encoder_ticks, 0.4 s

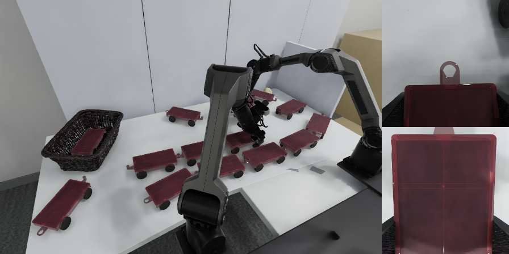R joints 19 132 -104 10 55 -44, 462 -108 54, 12 23 -97, 84 -54 -2, 74. L joints -44 126 -79 -45 32 87, 286 -85 36, -1 -53 -85, -100 4 -1, 75. Camera -229 435 569, 74 -33 -58, -41 -91 0
2265,3547,863,2165,2679,1547,74,1547,3479,1153,1537,2413,3034,75

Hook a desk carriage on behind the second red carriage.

2217,3433,1023,2206,2665,1349,62,1548,3480,1148,1542,2416,3029,62
